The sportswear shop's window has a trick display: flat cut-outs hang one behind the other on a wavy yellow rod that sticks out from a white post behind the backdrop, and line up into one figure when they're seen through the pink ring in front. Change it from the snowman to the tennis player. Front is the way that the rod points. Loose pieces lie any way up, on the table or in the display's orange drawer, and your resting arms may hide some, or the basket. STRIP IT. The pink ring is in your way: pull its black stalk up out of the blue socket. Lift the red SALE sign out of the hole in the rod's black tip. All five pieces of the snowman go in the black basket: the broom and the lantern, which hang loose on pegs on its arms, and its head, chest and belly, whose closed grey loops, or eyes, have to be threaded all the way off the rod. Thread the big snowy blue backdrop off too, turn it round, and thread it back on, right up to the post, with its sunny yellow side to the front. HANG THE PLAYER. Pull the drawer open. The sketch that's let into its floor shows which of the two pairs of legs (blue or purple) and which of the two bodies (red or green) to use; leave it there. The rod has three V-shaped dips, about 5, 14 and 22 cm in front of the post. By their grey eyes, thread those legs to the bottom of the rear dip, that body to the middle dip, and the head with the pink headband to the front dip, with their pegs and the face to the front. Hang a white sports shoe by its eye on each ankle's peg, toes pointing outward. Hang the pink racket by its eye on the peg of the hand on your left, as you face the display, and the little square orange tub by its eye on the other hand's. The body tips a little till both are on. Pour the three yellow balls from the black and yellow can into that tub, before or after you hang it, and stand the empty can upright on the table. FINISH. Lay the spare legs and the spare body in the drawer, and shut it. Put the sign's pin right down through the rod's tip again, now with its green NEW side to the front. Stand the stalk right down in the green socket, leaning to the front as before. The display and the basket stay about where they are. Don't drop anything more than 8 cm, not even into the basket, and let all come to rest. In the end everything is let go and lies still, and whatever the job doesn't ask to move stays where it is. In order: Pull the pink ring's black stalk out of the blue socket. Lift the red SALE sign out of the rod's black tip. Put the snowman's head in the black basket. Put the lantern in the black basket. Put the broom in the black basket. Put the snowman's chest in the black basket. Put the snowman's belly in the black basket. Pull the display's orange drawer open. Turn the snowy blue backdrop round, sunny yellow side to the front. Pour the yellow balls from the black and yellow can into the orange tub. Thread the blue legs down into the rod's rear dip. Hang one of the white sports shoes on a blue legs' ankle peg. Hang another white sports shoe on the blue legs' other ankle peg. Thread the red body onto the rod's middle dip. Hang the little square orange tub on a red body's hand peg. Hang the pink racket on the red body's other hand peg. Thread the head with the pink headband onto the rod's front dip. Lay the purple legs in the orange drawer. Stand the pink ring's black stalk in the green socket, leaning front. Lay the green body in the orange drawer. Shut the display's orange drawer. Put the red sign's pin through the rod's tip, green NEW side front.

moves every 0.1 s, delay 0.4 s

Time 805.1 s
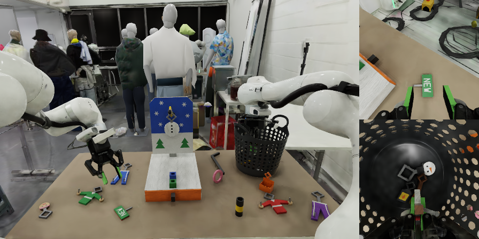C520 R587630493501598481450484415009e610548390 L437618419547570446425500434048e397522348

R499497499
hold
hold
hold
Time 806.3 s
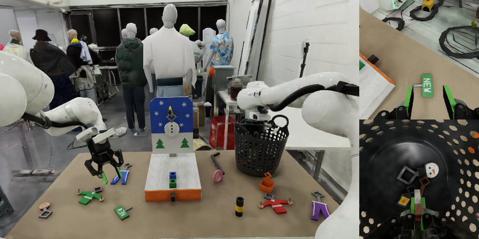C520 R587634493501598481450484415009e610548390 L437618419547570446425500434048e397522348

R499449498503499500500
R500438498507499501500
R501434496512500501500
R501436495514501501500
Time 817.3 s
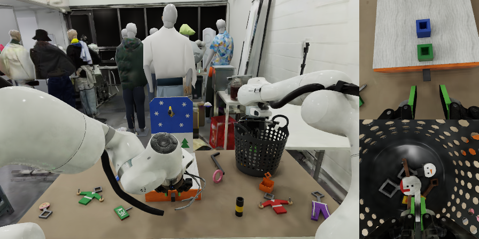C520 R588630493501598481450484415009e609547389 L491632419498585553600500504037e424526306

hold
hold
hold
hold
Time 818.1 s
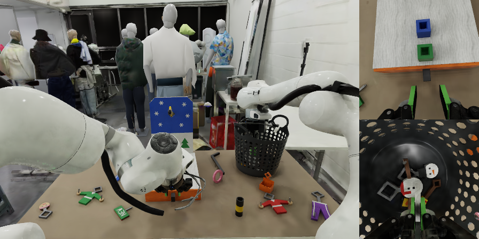C520 R588633493501598481450484415009e608547389 L491632419498585553600500504037e424526306

R500500500500500500520 L499510506
R500500500500500500520 L499519513
R500488500500500500519 L500523515
R500474500499500500511 L502518512
R500452498505500500500 L503514508
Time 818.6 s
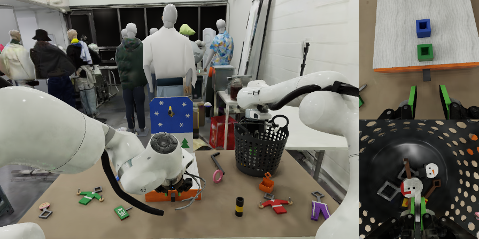C520 R588633493501598481450484415009e608547389 L491632419498585553600500504037e425526307

R500442497511500500500 L503513507
R501438493519500500500 L501507506
R501440492522500500500 L501502503
R501443493525500501500 L502499499
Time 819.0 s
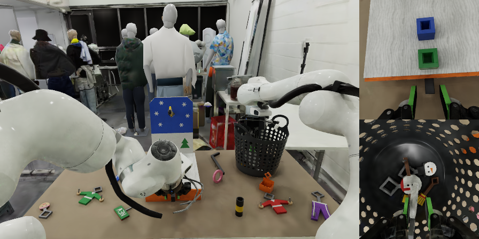C520 R588626494500598482450485415029e608545387 L490640424498585553600500504037e430527313

R501442492526499501500 L501499499
R482452495517495507500
R462464498508491513500
R445475507500486518500
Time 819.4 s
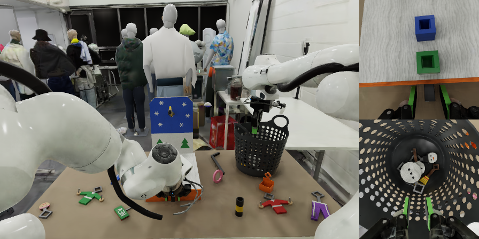C520 R588603493500600506450505414029e607531371 L490643426498585553600500504037e432528316

R446477507498485519500
R440478505496484520500
R440477506497484520500
R441478506497484520500
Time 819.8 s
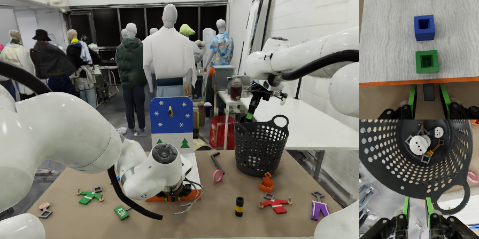C520 R577582492485594530455521413029e602522353 L491643426498585553600500504037e432528316

R441479506498484520500
R440478505498485519500e497522535
R440478504498485519500e493525536
R444479503499486518500
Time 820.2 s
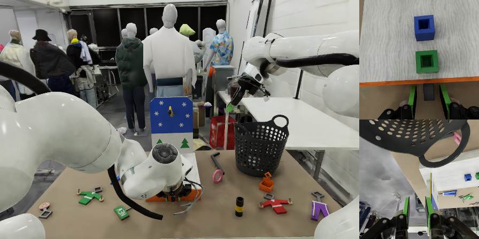C520 R555574493457588521469507405029e604526362 L491643426498585553600500504037e432528316

R453482504500488517500
R468487503500492512500
R476490501500495507500
R490493499500498502500
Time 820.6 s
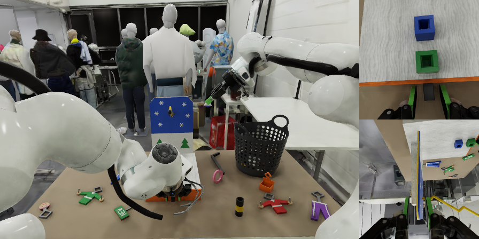C520 R526565495428569503493497400029e603536377 L491643425498585553600500504037e432528316

R497497498
hold
hold
hold
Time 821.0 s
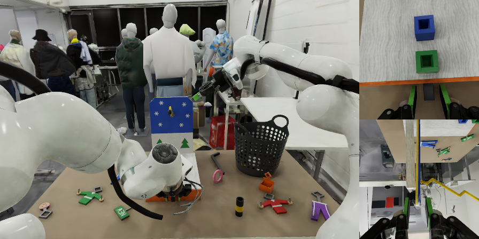C520 R514560496418557496503497400029e602543386 L491643425498585553600500504037e432528316

R491504498 L501500500500500500463
R483509498499499499500 L501500500500500500463
R479512500 L500500500500500500466
R483511501 L500500500500500500476
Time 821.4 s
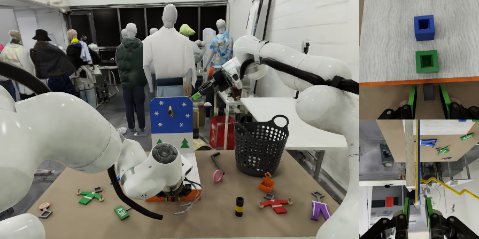C520 R513560496418557495503496400029e601544387 L491643425498585553600500504037e432528316

R489508501 L500501500500500500483
R489508500 L500501500500500500483
R493505500 L500501500500500500483
R498502501
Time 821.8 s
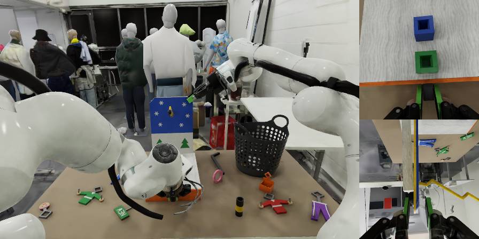C520 R507564495419558494504495400029e599545387 L491642426498585553600500504017e432528316

hold
hold
hold
hold
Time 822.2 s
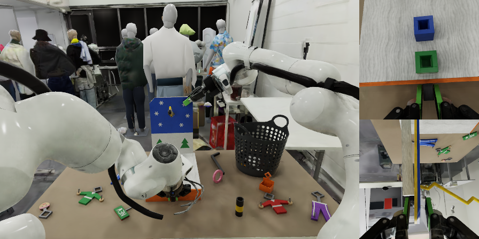C520 R503566495419558494504495400029e598545388 L491642426498585553600500504017e432528315

R500500500500500500471 L500500487
R500500500500500500471 L501500474
R500500500500500500474 L501500459
R500500500500500500483 L501500456
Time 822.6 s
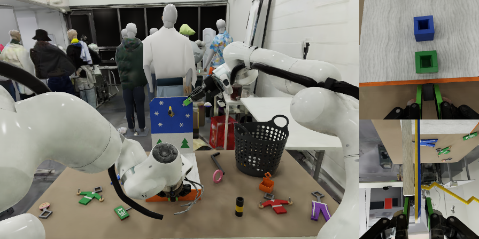C520 R504566495419558494504495400029e598545388 L491642426498585553600500504017e432528315

R500500500500500500491 L501500455
R500500500500500500491 L501500456
R500500500500500500491 L501500456
L501500456
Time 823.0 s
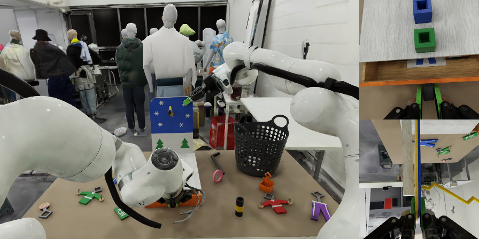C520 R504566495419558494504495400009e598545388 L491642415498585553600500504017e429528308

L501500458
L501500460
L501500468
L501500475
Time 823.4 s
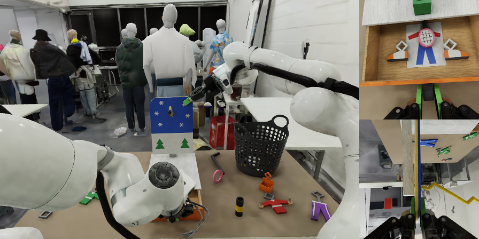C520 R504566495419558494504495400009e598545388 L492643398498585553600500504017e422529295

L501500482
L501500484
L501500490
L501500495
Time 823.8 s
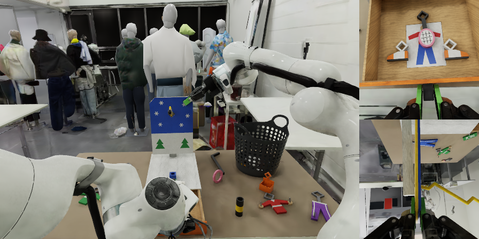C520 R504566495419558494504495400009e598545388 L492643384498585553600500504017e414531286

hold
hold
L501500500500500500520
L501500500500500500520
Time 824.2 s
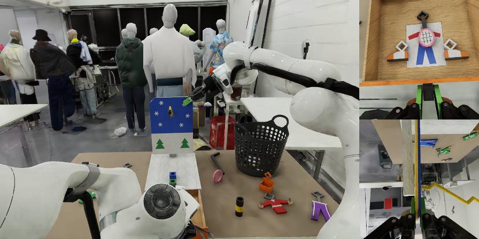C520 R504566495419558494504495400009e598545388 L492643378498585553600500504017e411532283

L500487496500500500520
L500474493500500500511
L486463504498499502500
L473463518496497504500
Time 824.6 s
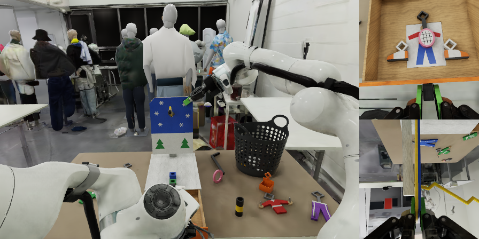C520 R504566495419558494504495400009e598545388 L493643378498585553600500504021e410532282

L460467535493497504500
L458470539492498504500
L455470538493499504500
L455469537493499503500
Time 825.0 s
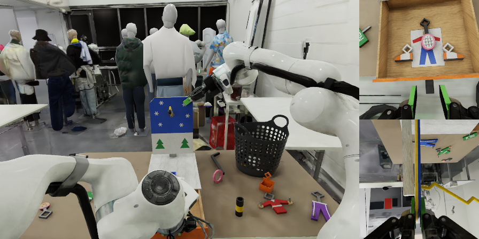C520 R504566495419558494504495400009e598545388 L490633379496585552600502505037e404532280

L454469535493500502500
L452469536493500501500
L451469534493501500500
L451469532493501499500
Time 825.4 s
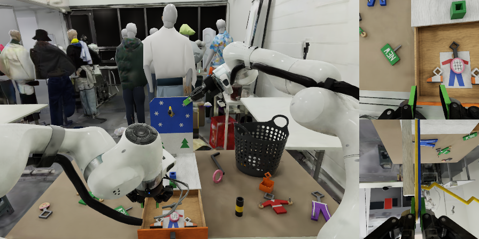C520 R504566495419558494504495400009e598545388 L472621394490590542599507508037e399530283

L450469530494501498500
L450471529495502498500
L449471528495502498500
L448470528495502497500
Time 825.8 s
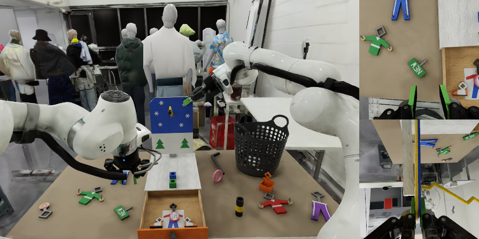C520 R504566495419558494504495400009e598545388 L452608409490594533599508507037e397528286

L450471526496502497500
L452473524497503497500
L464480517498502498500
L475486512499501498500
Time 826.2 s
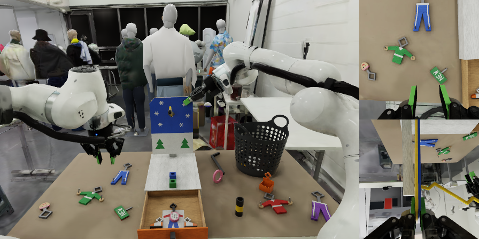C520 R504566495419558494504495400009e598545388 L430596420494596526600505505037e395526290

L491494505
L496498501
hold
hold
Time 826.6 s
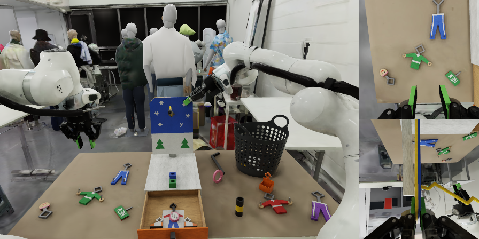C520 R504566495419558494504495400009e598545388 L413587429499597523600501503037e394524296

hold
R501495499502500500491
R503491498505501501491
R503490491504501501491
R502494484
R499496481
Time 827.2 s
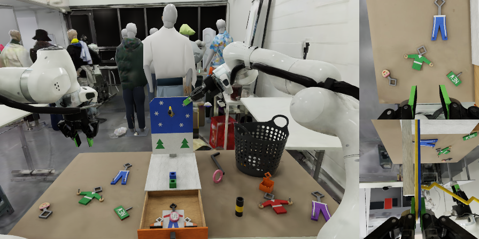C520 R504566495419558494504495400009e598545388 L411586430499597523600500502037e394523297

R499495482
R500503480
R501511479
R500506480
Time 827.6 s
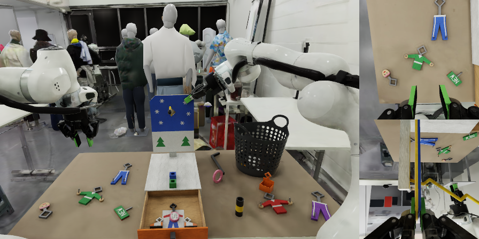C520 R505563492418558497504500400009e599540382 L411586430499597523600500502037e394523297

R500493481
R500481477
R501482473
R501482472
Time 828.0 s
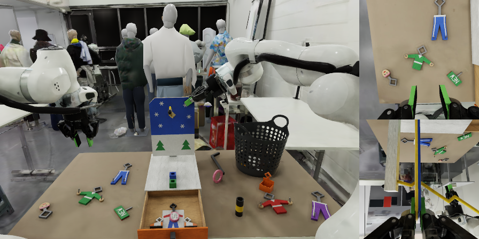C520 R505564483418558497504500400009e601532373 L411586430499597523600500502037e394523297

R500482472
R500484475
R500488479
R501500481
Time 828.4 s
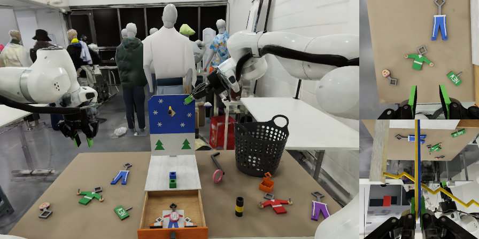C520 R505558474418557497504500400009e600526363 L411586430499597523600500502037e394523297

R501511480
R500505477
R500490477
R501478473
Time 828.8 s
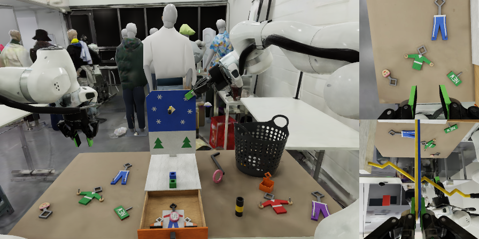C520 R506551464418557497504500400009e597522353 L411586430499597523600500502037e394523297

R502480470
R501484472
R500485475
R500499479
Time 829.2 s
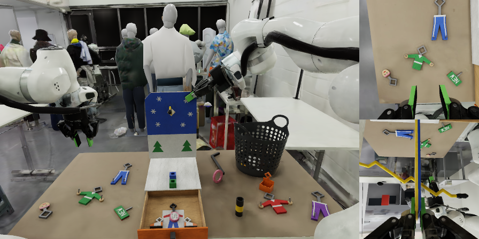C520 R506550455418557497504501400009e594520342 L411586430499597523600500502037e394523297

R501511479
R500509483
R500497486
R500489488
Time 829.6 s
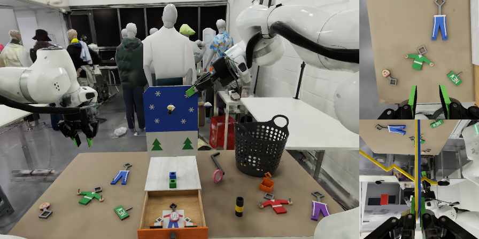C520 R506543445418557497504501400009e589519332 L411586430499597523600500502037e394524297

R501491486
R500496476
R500500465
R500503459501499500491e496507460
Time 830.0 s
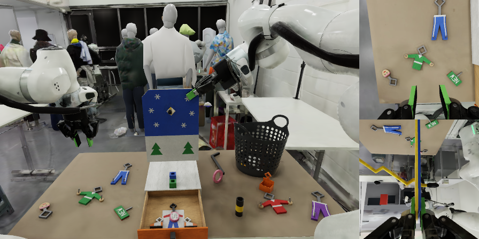C520 R507544437418557497504501400009e586519323 L411586430499597523600500502037e394524297

R500503460502498500491e500507463
R497506463506487500491
R495510465511478500491
R493513466514473501491
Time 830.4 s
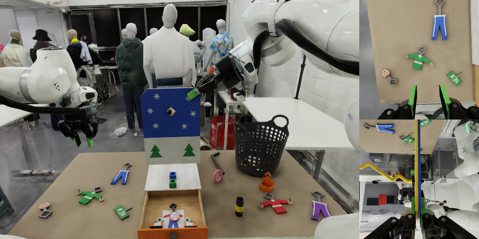C520 R507542426418558497504501400009e584520314 L411586430499597523600500502037e394524297

R494512466515471501491
R493512462515470501491
R494512464515470502491
R495512465515470503491
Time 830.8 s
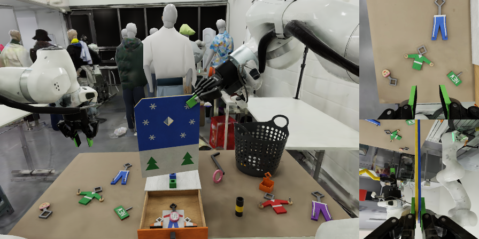C520 R506544410420558486527514405009e586522306 L411586430499597523600500502037e394524297

R495513464514470502491
R494512464514470503491
R494512465514470503491
R496512465513470504491
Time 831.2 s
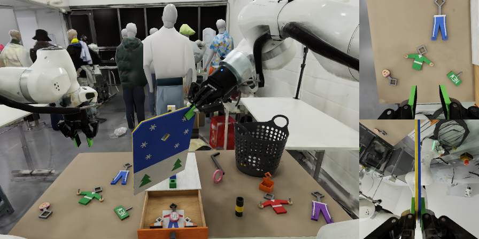C520 R503549394428560466563535431009e588521307 L411586430499597523600500502037e394524297

R496512465513469504491e508498506
R496512465512469504491e508498506
R495512466512469504491
R496510467512471505491
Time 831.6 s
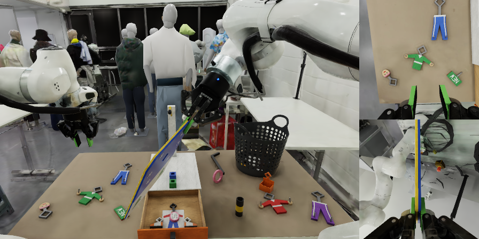C520 R501553379443565450582551473009e590520308 L411586430499597523600500502037e394524297

R496511469511472505491
R498509477508479504491
R499506485506485502491
R500502496503494501491
